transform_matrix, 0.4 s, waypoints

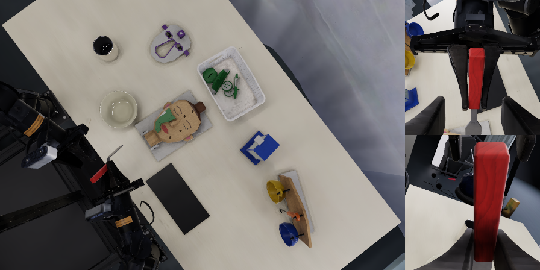R 126 -21 300, 25 96 -9, 88 -19 44, 14. L 107 20 364, 12 -80 -58, -88 19 -44, 40. Camera 348 -131 1175, 3 3 -100, 80 -60 0
right matrix: -0.405 0.878 0.254 0.126 0.193 -0.190 0.963 -0.021 0.894 0.439 -0.093 0.300; gripper: 0.014
left matrix: -0.460 -0.880 0.122 0.107 -0.568 0.186 -0.802 0.020 0.683 -0.438 -0.585 0.364; gripper: 0.040

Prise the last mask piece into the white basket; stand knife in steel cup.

right gripper: 0.000
left matrix: -0.459 -0.880 0.121 0.110 -0.567 0.186 -0.802 -0.018 0.683 -0.437 -0.585 0.335
